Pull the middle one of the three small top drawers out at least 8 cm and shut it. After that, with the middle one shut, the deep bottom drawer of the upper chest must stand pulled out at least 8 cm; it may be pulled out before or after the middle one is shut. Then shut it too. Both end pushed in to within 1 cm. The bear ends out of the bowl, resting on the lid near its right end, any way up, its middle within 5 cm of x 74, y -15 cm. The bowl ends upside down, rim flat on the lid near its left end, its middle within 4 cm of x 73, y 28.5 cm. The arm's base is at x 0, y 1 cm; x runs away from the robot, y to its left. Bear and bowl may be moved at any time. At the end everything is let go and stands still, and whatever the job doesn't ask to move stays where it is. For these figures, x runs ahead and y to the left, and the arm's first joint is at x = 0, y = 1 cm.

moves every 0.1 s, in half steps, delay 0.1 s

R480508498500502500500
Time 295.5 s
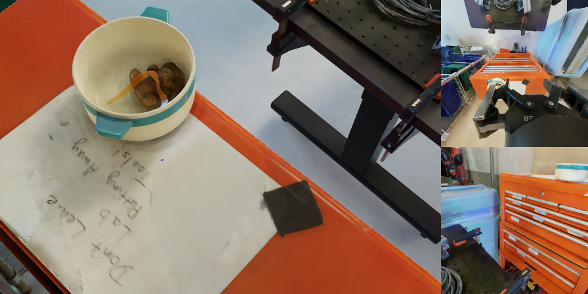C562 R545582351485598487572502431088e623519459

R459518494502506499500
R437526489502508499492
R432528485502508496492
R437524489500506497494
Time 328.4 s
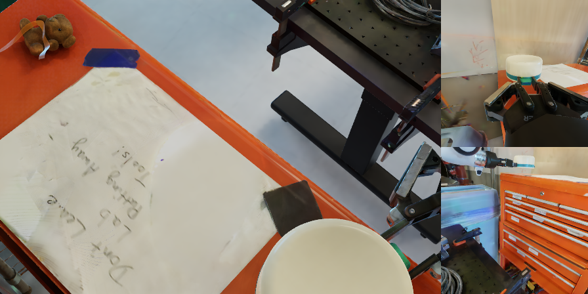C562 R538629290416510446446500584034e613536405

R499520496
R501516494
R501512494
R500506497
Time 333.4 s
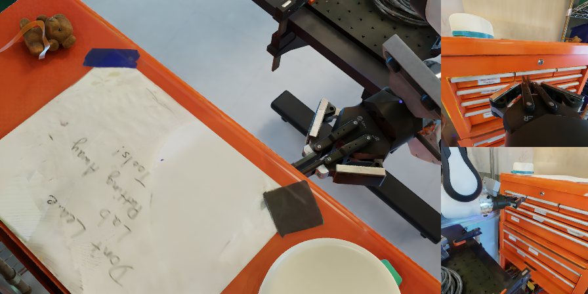C562 R524666330415501448448500585009e610552390

R486516496
R487514493
R488512494
R489512496
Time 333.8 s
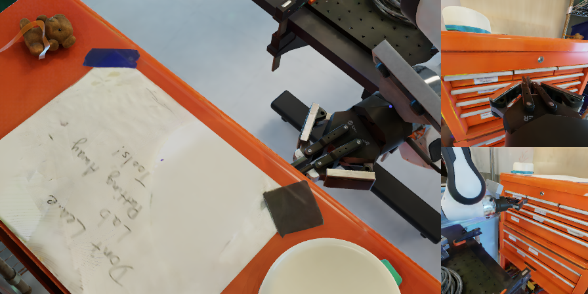C562 R521668330415500448448500585009e609554388

R489514496
R492512493498500501500
R496508495
R500504497
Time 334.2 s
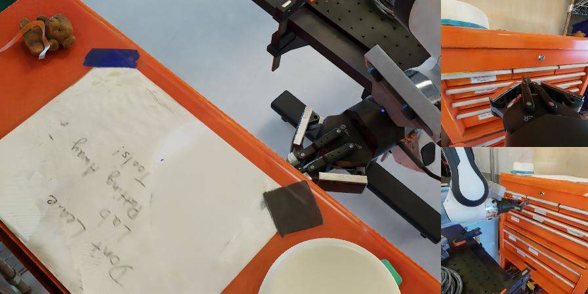C562 R519670329415500448448499585009e608556387

hold
hold
hold
hold
hold
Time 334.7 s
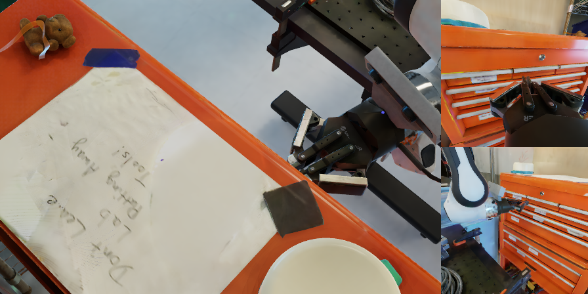C562 R520670329415500448448500585009e608557386

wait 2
R490504487
R479508476
R474508470
R476504476
R489500486
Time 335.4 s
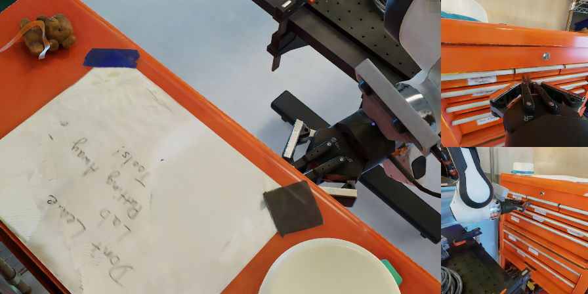C562 R516671325414499448448500586009e606559385

R490500487
R490502487
R488502484
R493502491
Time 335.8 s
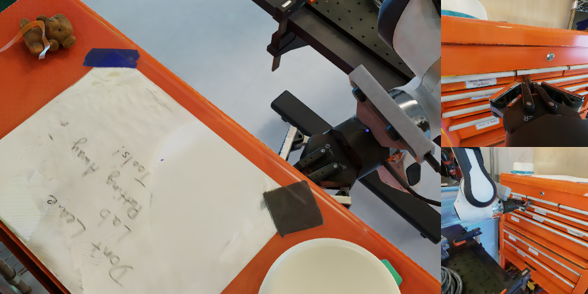C562 R514671323415499448448500585009e605559385

R496500495
hold
R499494498
R499488498
R499484498
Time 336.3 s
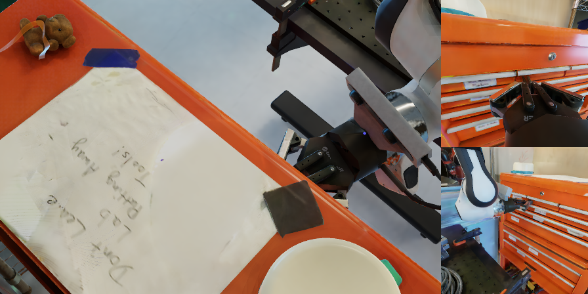C562 R513671322414499448448500586009e605560385

R500482497
R500490497
R500492497
R500492497
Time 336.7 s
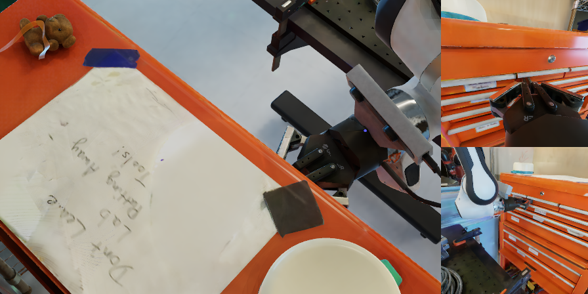C562 R513670322414500448448500586009e605558386

R500492497
R500492497
R500492497
R500492497
R500492497
R500492497
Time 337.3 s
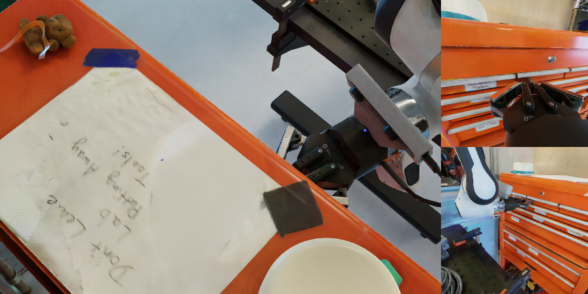C562 R513670322415500448448500585009e605558386

R500492497
R500492497
R500492497
R500492497
R505492503
R510492510
R522492521
R528492529
R536490535
R540490540
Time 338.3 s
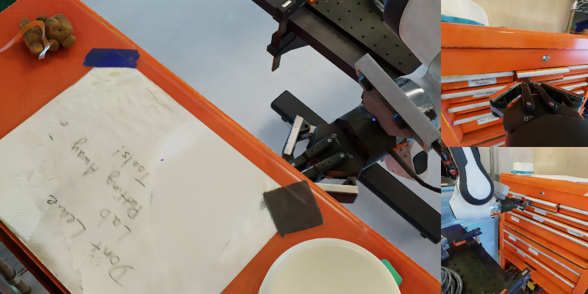C562 R517670327415501447447500585009e607556387

R540490540
R535490534
R526488526
R519488518
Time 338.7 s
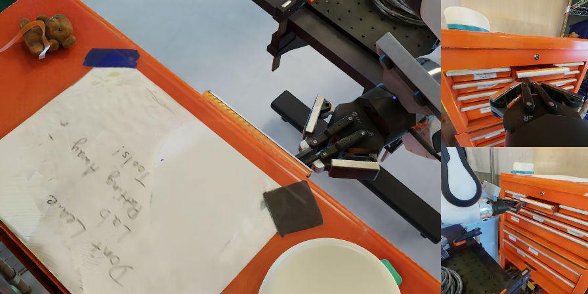C562 R524670334415501448447500585009e610554388

R517488515
R514488514
R513488513
R509488508
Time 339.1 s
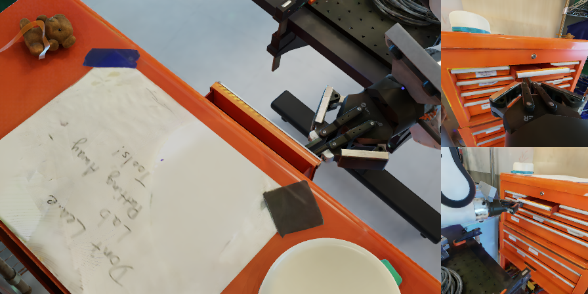C562 R527670338415501447447500585009e611552389

R509488508
R510488510
R512488511
R508488507
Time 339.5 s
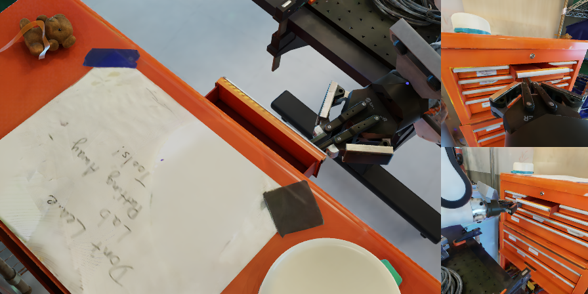C562 R529670340415501447447500585009e612552389

R503488500
R502488499
R502488499
R502488499
R500488497
R500488497
R502488499
R500488497
R500488497
R500488500
R500488497
R502488499
R502498499500502500500
R502508499502502496500
R503516500503502495500
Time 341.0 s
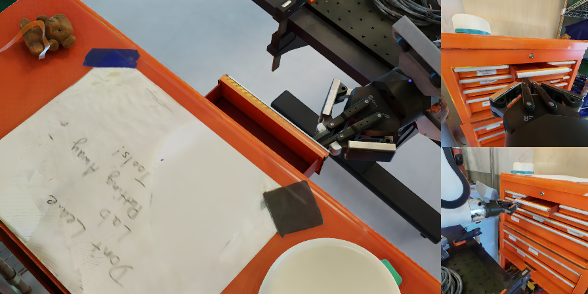C562 R530670340415502448448500585009e612552390

R502524503505500493500
R509522511505500493500
R513520520505500493500
R514520524505502493500
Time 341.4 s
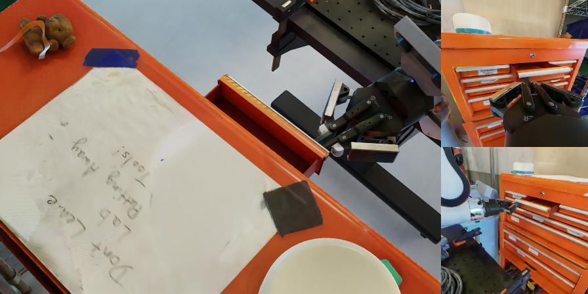C562 R531670340415504447447500585009e612550390

R510518523505502493500
R508518519503502495500
R509520521505502493500
R510524523505502493500
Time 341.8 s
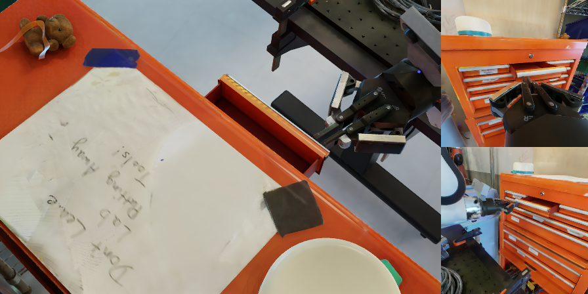C562 R533669342415505447447500585009e613548392

R512526521505504493500
R507524518505504493500
R503526513505502493500
R499526511505502493500
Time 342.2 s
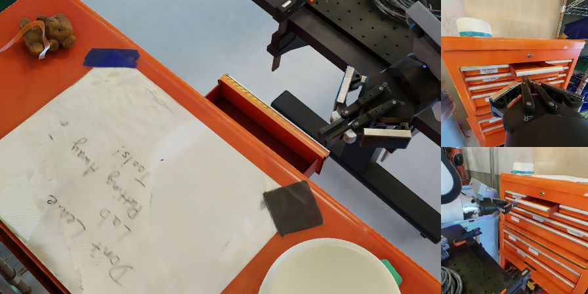C562 R535668344415506447447500585009e613547393

R499528511503502495500
R500528510503502495500
R500528510505502496500
R498520507
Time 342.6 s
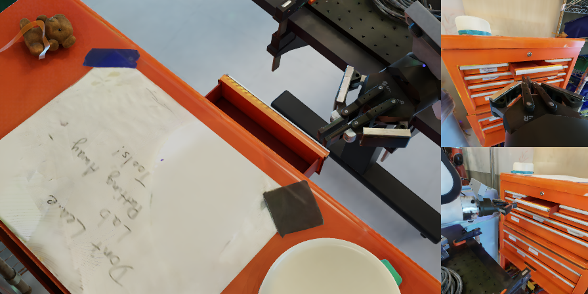C562 R535670345415507447447500585009e613547393

R498510504
R500506503
hold
hold
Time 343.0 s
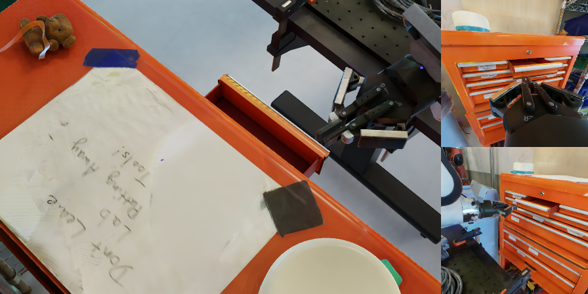C562 R535671345415508448448500585009e613547393

hold
R500488500
R499474498
R492472493
R488480489
R484494482
R481498479
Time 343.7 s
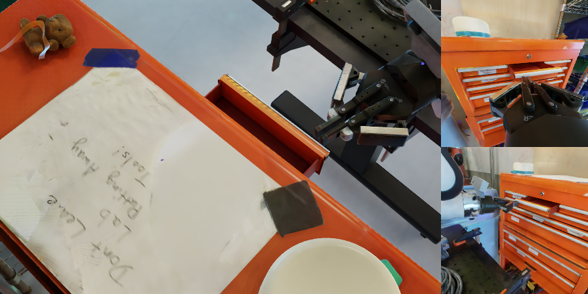C562 R533667344415508448448500586009e612545395

R475502471
R466502463
R457502452
R456502451
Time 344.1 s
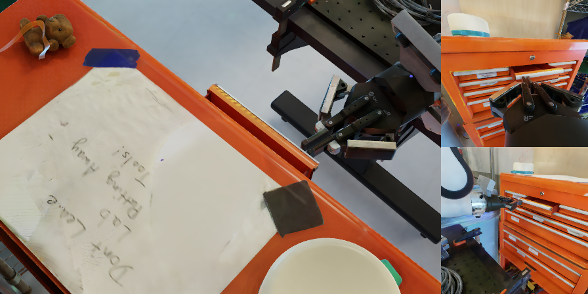C562 R528667338415508448448500586009e610546394

R469502468
R476502473
R479500476
R476500470
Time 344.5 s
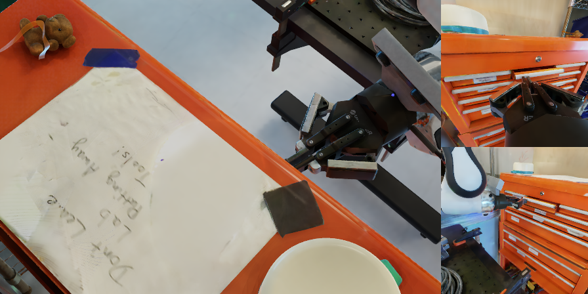C562 R522667332415508449448500586009e608548393

R483500478
R489500486
R490500487
R489500486
